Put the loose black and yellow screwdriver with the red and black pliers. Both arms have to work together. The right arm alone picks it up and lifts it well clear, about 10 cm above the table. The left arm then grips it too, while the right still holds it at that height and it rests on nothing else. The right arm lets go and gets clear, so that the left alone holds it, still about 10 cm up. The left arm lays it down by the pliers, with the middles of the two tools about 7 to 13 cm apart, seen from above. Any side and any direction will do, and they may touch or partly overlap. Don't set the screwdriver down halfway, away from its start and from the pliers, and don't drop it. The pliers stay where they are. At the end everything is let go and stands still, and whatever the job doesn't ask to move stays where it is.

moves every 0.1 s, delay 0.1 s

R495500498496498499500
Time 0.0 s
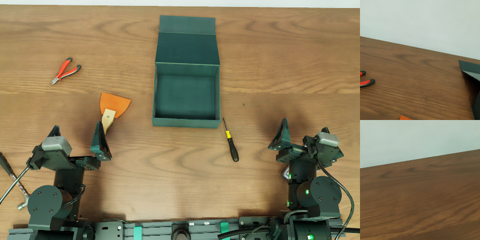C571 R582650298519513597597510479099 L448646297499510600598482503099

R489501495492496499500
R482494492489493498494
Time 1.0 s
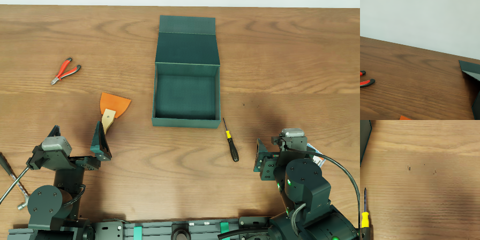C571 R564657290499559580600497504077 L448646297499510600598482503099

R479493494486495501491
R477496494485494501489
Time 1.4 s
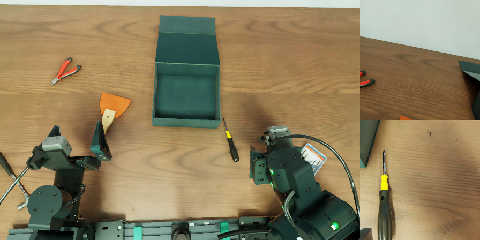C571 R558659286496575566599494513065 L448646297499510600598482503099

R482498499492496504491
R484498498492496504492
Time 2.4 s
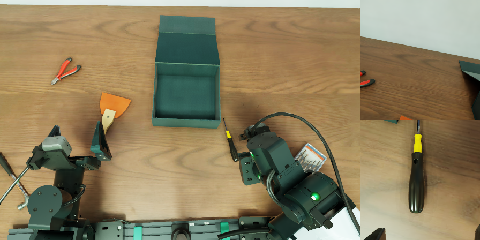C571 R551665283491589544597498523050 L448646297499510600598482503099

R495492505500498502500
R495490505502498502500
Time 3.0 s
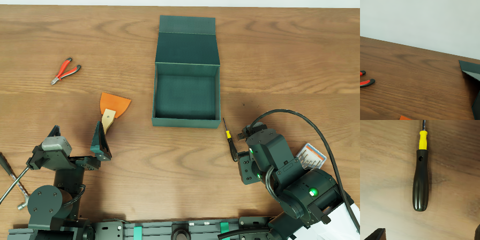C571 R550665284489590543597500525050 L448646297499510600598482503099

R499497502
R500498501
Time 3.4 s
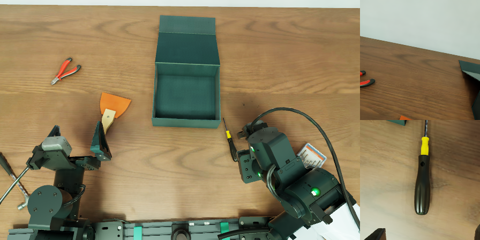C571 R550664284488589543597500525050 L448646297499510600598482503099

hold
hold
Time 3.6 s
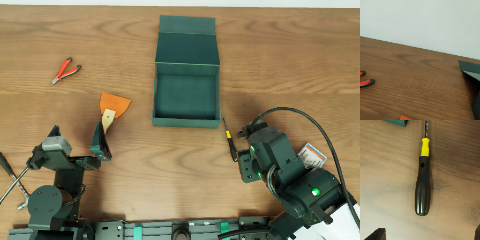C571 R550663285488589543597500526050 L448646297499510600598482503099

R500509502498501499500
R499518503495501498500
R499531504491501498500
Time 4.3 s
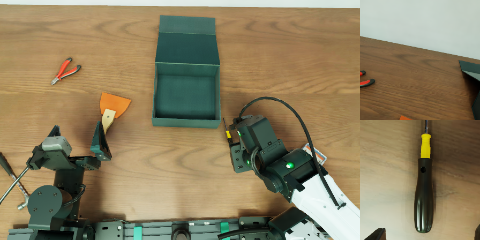C571 R549675289493594533597500523050 L448646297499510600598482503099

R503532492491500498500
R503530493493500498500
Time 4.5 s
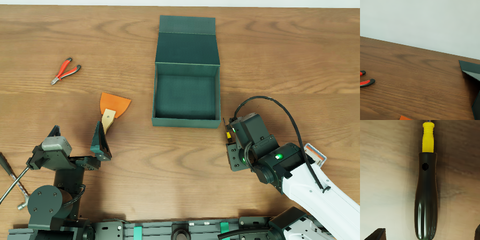C571 R548680290494596528597500522050 L448646297499510600598482503099

R504531492493500498500
R505528490493500498500
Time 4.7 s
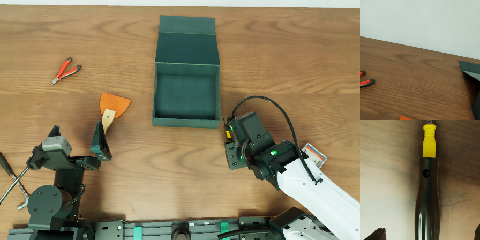C571 R548684290494596526598500522050 L448646297499510600598482503099

R505521491495500498500
R504519491496500498500
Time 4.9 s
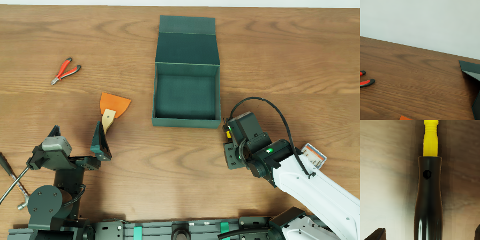C571 R548687290495597524598500522050 L448646297499510600598482503099

R504518491497500498500
R505519490496500498500
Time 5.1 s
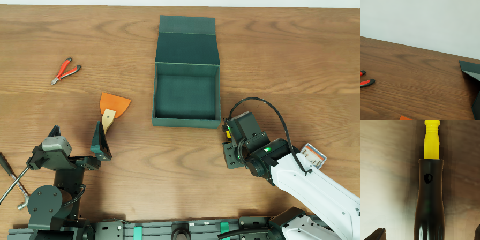C571 R548688291495597524598500522050 L448646297499510600598482503099

R505519489496500498500
R505516490497500499500
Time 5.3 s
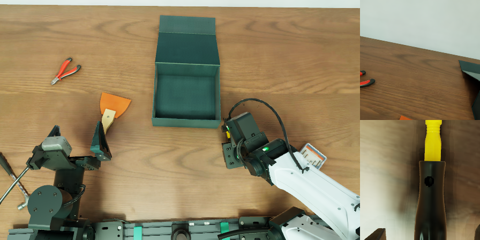C571 R548690291495597524598500522050 L448646297499510600598482503099

R505515490497500499500
R505515490497500499500
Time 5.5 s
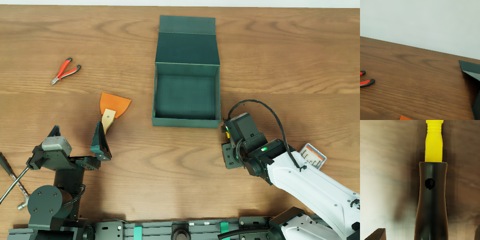C571 R548691291495597524598500522050 L448646297499510600598482503099

R505514489496500498490
R506512488496500498490
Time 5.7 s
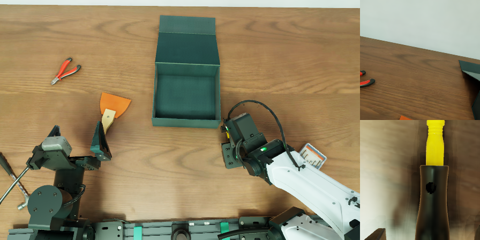C571 R548692291495597524598500522048 L448646297499510600598482503099

R505510489497500498495
R505509490
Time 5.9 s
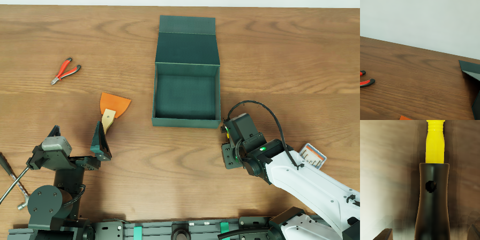C571 R548692291495597523598500522042 L448646297499510600598482503099

R505510490
R505510489
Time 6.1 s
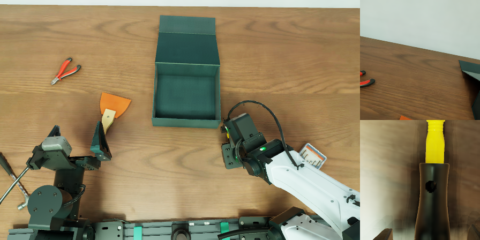C571 R548693291495597523598500522042 L448646297499510600598482503099

R504507491498500499491
R502504495499500500491
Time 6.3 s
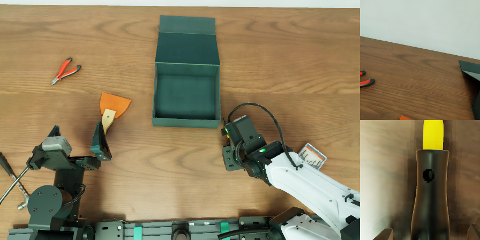C571 R549694289496598521598499522040 L448646297499510600598482503099

R500501499500500500495
hold
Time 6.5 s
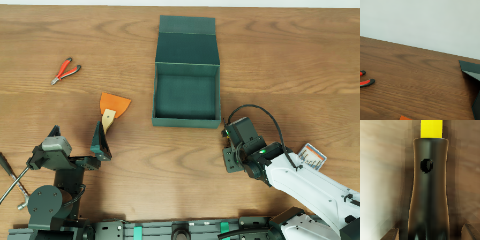C571 R549695289496598521598499522035 L448646297499510600598482503099

hold
hold
R500500500500500500465
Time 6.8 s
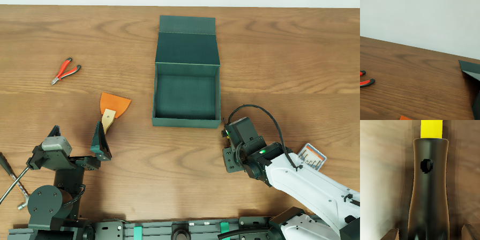C571 R549695289496598521598499522035 L448646297499510600598482503099

R500500500500500500465
R500500500500500500481
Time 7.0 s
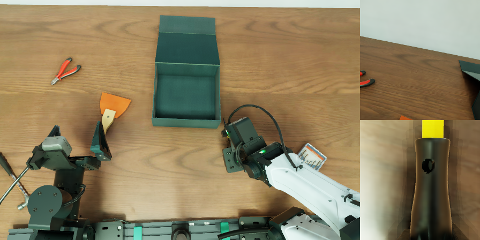C571 R549695289496598521598499522019 L448646297499510600598482503099

R500500500500500500481
R500500500500500500481
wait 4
R504492501 L503501502497502498500
R509485502 L506501504493505496500
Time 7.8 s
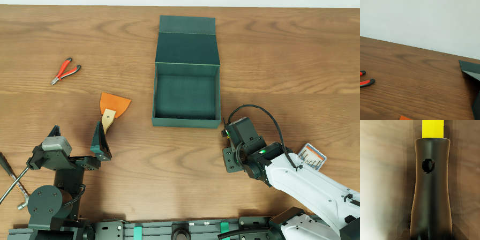C571 R549695288496598521598499522019 L448646297499510599598482503099

R508473505500501506490 L511502506488509493500
R504463510501501511490 L515494507487511490500
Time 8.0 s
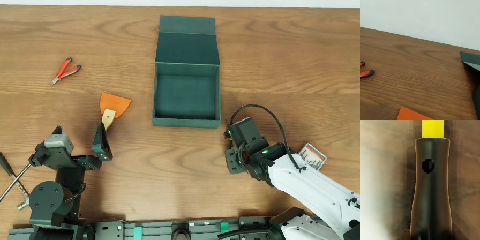C571 R552694286497598518598499520019 L448649298500517599598482503099

R494455516503501516490 L520491508487514488491
R487452517503500518490 L522491509486515486491
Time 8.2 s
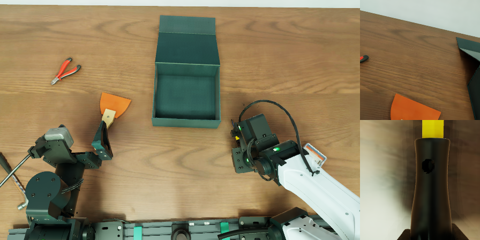C571 R554689287493598516598504517019 L450650299505526597597478501097

R480454515502500519490 L522492509485515486491
R476456514502500519490 L523491509486515486495
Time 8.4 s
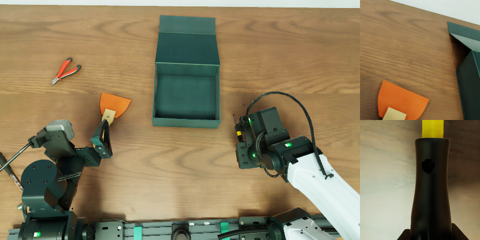C571 R553683288486598516598512516019 L452651300513535593596472498090

R472458513502501519490 L523490509487515486493
R469460512502502519490 L523491509486515486495
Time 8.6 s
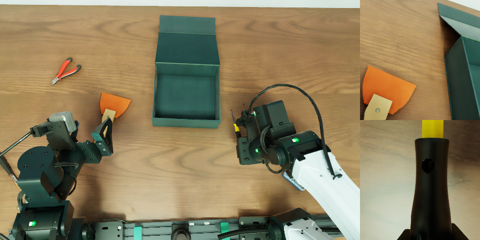C571 R550678289478596515597520516019 L455652301521543588594465495085

R466463512501504520490 L522491509486515486493
R463466511500504520490 L522490509487515486495
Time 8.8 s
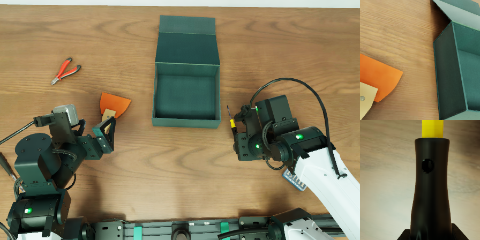C571 R546673291470594516595528515019 L458653302530551581591458493081

R460470510499504520490 L521489509487514486493
R457473510499504520490 L521488509487514486495
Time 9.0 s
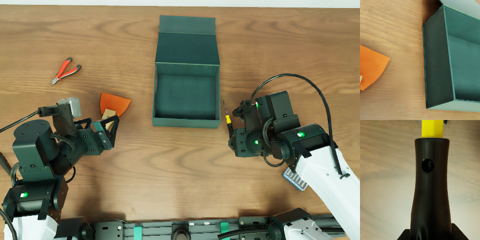C571 R541669292462591517592536513019 L461654303538557573587451492077

R456478510498505519490 L520488510488514486493
R456481509497505519490 L520488511489514487495
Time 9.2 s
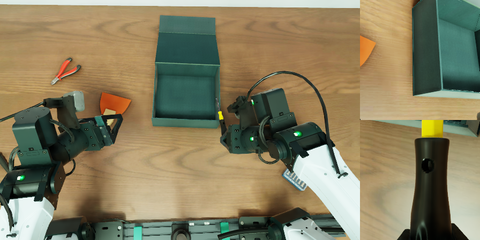C571 R535667294454587518589544513019 L464655304547562563583444493072

R457485509497505519490 L519490511488515487493
R457487508496505519490 L519488511489515487495
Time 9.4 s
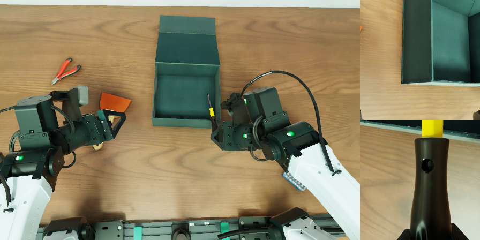C571 R529665296447582519585552511019 L466656305554565553578438495068

R458493504495505518490 L519489512490515487493
R460499501493505517490 L519489512490515487495
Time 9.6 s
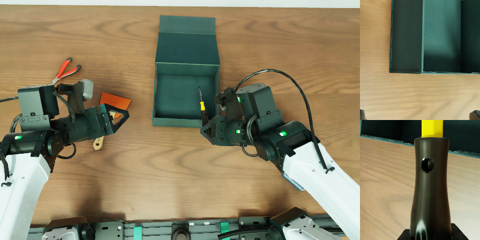C571 R522663299439576523579560512019 L469657306562566543574433497064

R462505498491505517490 L520489512490515487493
R466508498491504515490 L519489512492514487495
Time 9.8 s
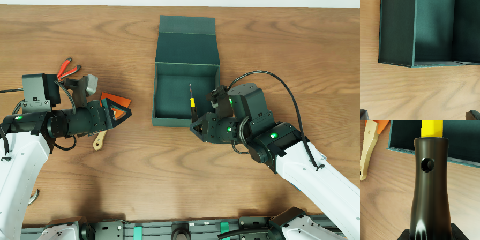C571 R515662301432570524573567511019 L471657307568566532570428501059

R477508495491503511490 L515489510497511490500
R480507495491503509490 L514490509498510490495
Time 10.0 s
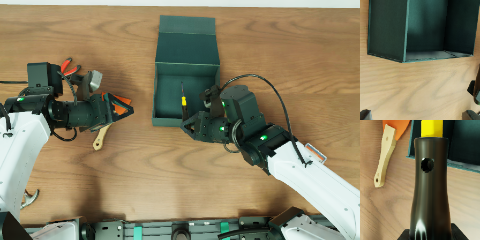C571 R510663302427564524568573509019 L473658308573565523566425503056

R480505497494503509490 L514490508497509491495
R480505498494502508490 L513491509497509491500
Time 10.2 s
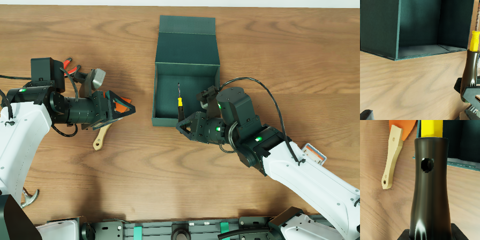C571 R506664302424561524564577507019 L475657309576563518563423504053

R485507497494502506490 L512492508498508492500
R489506497495501504490 L509492508501506493500
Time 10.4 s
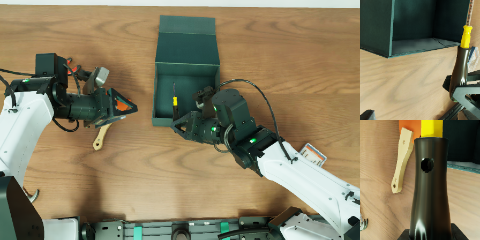C571 R503665302422558525561579506019 L476657309578561512561421505052

R491505496496501504490 L509492507501505494495
R491504497496500504490 L508492507500505494495
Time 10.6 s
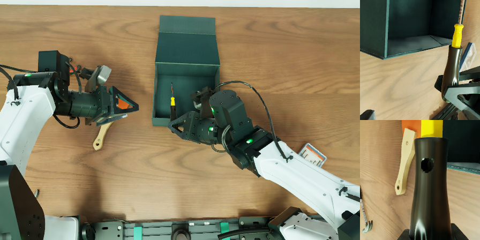C571 R502665302421556525559581504019 L477657310580560510559420505050

R490504497496500504490 L508493507500505494500
R489504497496500504490 L508494508500505494500
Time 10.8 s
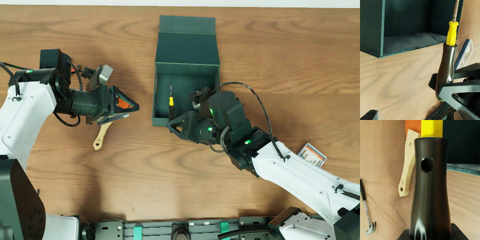C571 R501666303420554525557582504019 L477657310581559507558419506047

R489504497497500504490 L508494507500505494500
R492504497497500502490 L507493507501504495500
